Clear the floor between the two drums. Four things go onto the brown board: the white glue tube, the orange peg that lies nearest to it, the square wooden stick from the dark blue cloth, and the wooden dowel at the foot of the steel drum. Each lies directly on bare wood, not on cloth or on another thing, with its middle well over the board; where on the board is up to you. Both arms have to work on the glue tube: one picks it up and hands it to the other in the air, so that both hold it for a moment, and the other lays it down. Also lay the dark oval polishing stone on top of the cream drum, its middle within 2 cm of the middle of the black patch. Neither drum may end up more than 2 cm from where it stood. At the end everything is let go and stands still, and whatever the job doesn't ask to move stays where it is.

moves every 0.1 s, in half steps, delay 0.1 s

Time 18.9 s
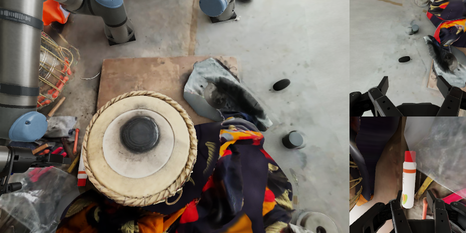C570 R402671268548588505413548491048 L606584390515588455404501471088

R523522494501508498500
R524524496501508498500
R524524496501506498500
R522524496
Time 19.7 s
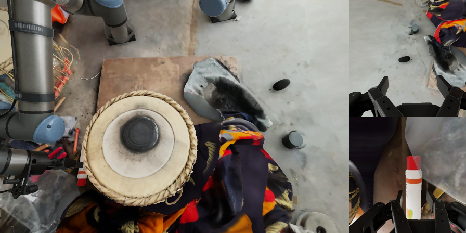C570 R410679266550587502413550496048 L606584390515588455404501471088

R508512498
R508510498
R508510498
R508508498
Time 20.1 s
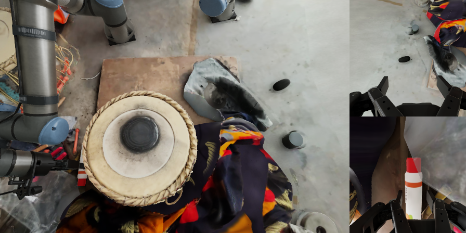C570 R411682266550587502413550496048 L606584390515588455404501471088

R504506501
R504506501
R502502501500502500460
R502502499500502500460
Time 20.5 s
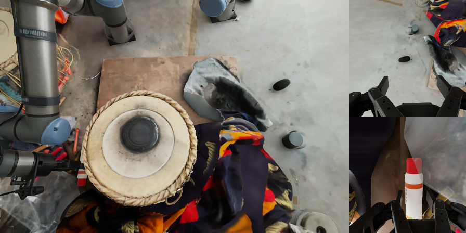C570 R412683266550587502413550497047 L606584390515588455404501471088

R502500499500500500460
R502498499498500501467
R502500499500500500467
R502500499500500500467
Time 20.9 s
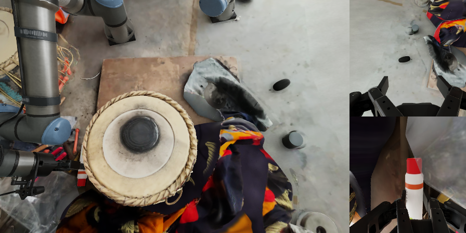C570 R412683266550587502413550497033 L606584390515588455404501471088

hold
hold
hold
hold
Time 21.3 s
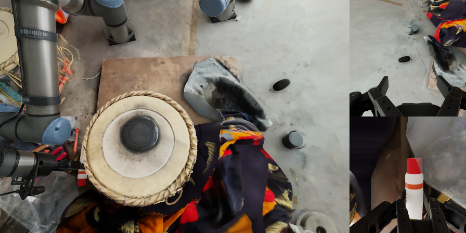C570 R412683265550587502413550497033 L606584390515588455404501471088

R500496500
R500492500
R500480500
R500470500
R499472498
R499474498
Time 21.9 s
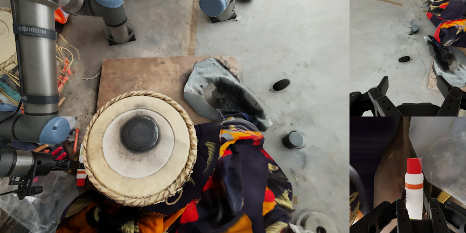C570 R412680266550587503413550497033 L606584390515588455404501471088

R499470498
R500474500
R500472500
R500470500
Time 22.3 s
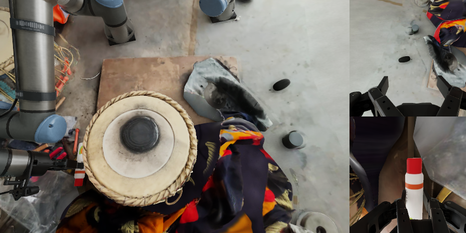C570 R412676266550587503413550497033 L606584390515588455404501471088

R499472498
R499484498
R499494498
R500496500
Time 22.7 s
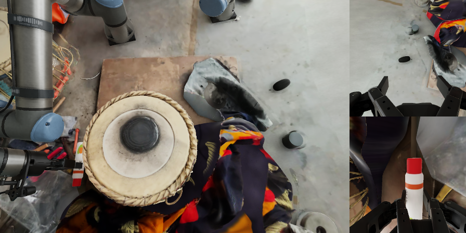C570 R412673266550587502413550497033 L606584390515588455404501471088

R500496500
R500496500
hold
hold
hold
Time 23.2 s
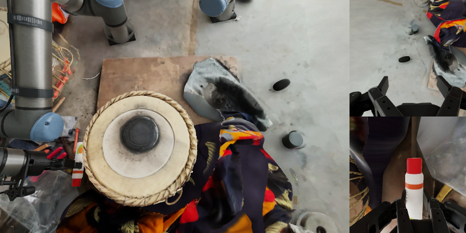C570 R412673266550587502413550497033 L606584390515588455404501471088

hold
R503492505
R518468520499504498490
R536436542499508496490
R555406568497510495490
R568388592496512493490
R579378616497512490490
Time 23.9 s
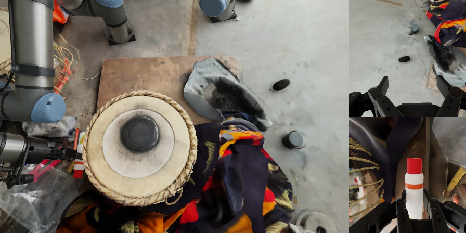C570 R419660275552585499415552500033 L606584390515588455404501471088

R582380637497514488490
R581388654499514488490
R575406664499514488490
R567424666500514485490
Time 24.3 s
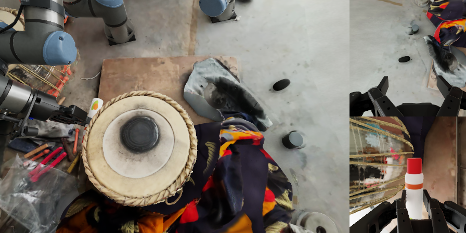C570 R434639301558581493419558507033 L606584390515588455404501471088

R559444660498512486490
R549462646501510487490
R539478624501506489490
R527490594502506491490
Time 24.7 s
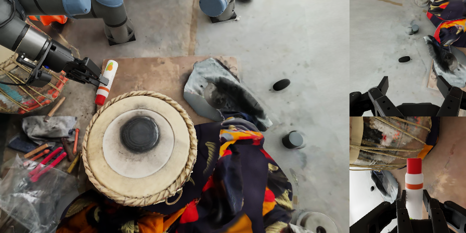C570 R444629329564576489425565512033 L606584390515588455404501471088

R515494558500504494490
R507498525
R501500504
hold
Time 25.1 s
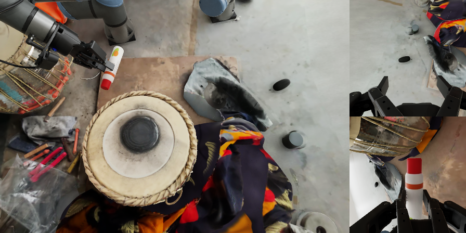C570 R447628340566574487427567514033 L606584390515588455404501471088

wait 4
L496502493499502502500
L483504469498506507500
L464510433493512514500
L438516399492520523500
L408526373491526529500
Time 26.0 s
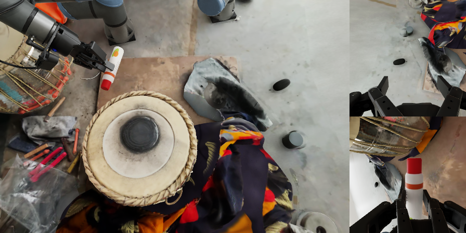C570 R447628339566574488427567514033 L602586383507587452403494476088

L373534356495530536500
L335542347497534542500
L299552351502536547500
L261562363507538548500
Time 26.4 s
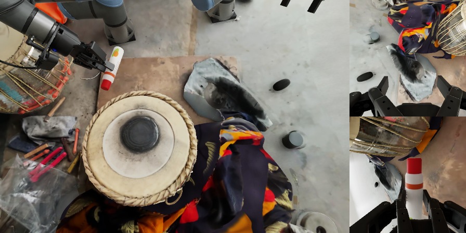C570 R447628339566574488427567514033 L577592357477584451405470495088

L227570386515538550500
L202578416521540548500
L307550458516526529500
L303554482517524526500
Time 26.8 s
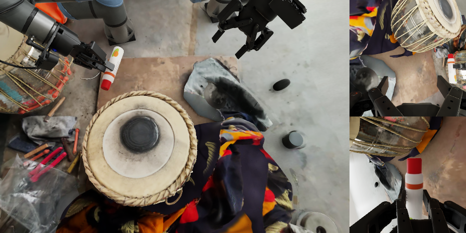C570 R447628339566574488427567514033 L528605337442575468419443512088

L275562502524526529500
L301558506521524525500
L317554526522522519500
L307560545524522519500
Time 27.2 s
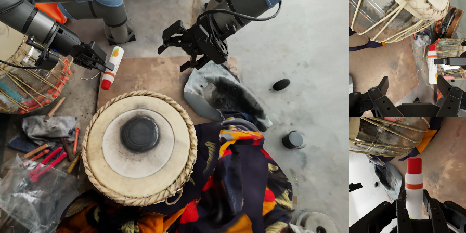C570 R447628339566574488427567514033 L493615337428568487431429515088

L258578571533530522500
L306564572527524518500
L357548563522518511500
L414532542514510505500
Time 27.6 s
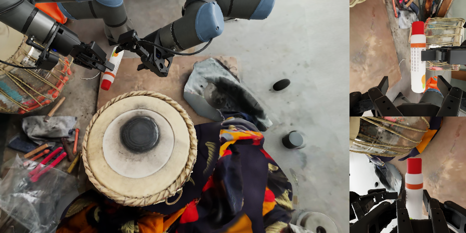C570 R447628339566574488427567514033 L456627349420559510442419512088

L463514518505504503500
L490504503
hold
hold
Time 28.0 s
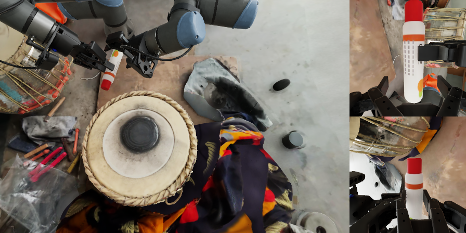C570 R447628339566574488427567514033 L448630353419557515444418511088

hold
L500498500500500500460
L500496500500500500460
L500498500500500500460
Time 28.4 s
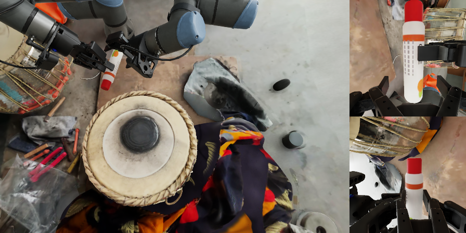C570 R447628339566574488427567514033 L448630353419557515444418511078

L500498500500500500460
L500498500500500500460
L500498500500500500460
L500498500500500500466
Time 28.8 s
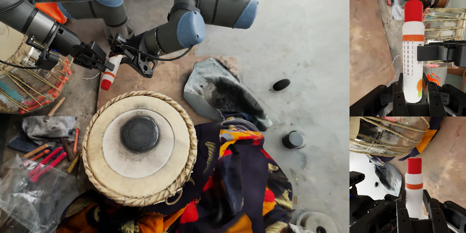C570 R447628339566574488427567514033 L448630353419557515444418511034

L500498500500500500466
L500498500500500500466
hold
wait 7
R500500500501500502529
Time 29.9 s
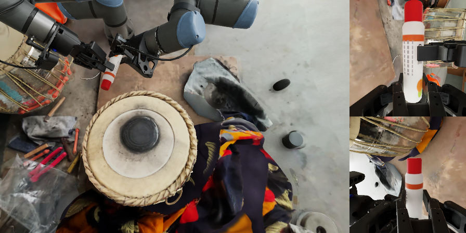C570 R447628339566574488427567514033 L448630353419557515444418510034

R500500500501500502529
R501502502501500502529
R501500502500500500522
R501500502500500500510
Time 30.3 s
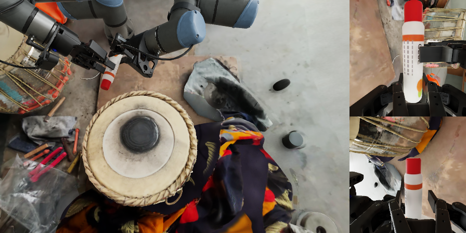C570 R447628339566575488427567514057 L448629353419557515444418511034

hold
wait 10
L506510500499500496490
L520534505496500486490
L542566511493502473490
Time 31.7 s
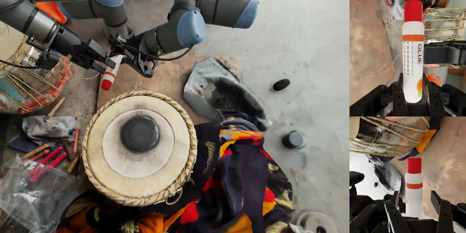C570 R447628339565575488427567514062 L449631353420558515443419511034

L566592515490502461490
L588606518487502452490
L606612517486500446490
L621608517485500442490
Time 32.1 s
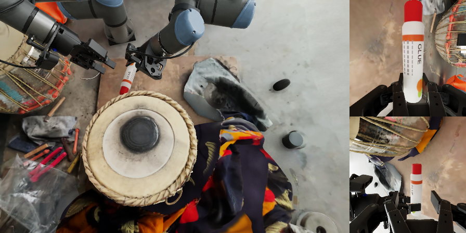C570 R447628339565575488427567514062 L462648356438578512424437516034

L626596516485500444490
L622578515486502448490
L611558512488502454490
L587538508490500463490
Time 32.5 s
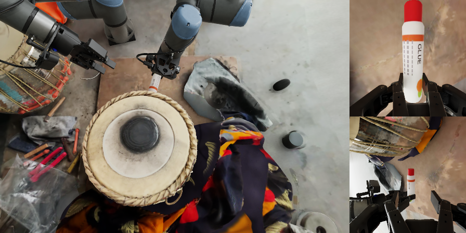C570 R447628339565575488427567514062 L484666359469595504407469521034

L557520503494500477490
L523506502497500490490
L506498500
L500496500
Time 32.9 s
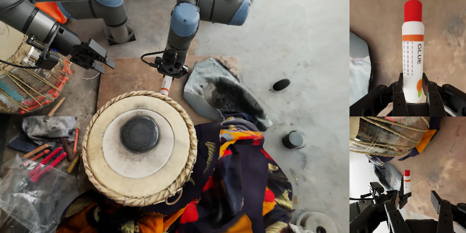C570 R447628339565575488427567514062 L494670360483598501404483522034

L499496498
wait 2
L500506500
L500516500
L500524500
L500526500
L500524500
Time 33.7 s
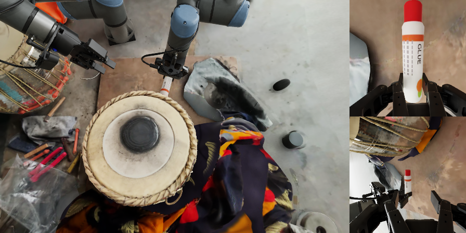C570 R447628339565575488427567514062 L494672360482598501404483522034

L501520502
L501516502500500500520
L501510502500500500520
L500506500500500500520
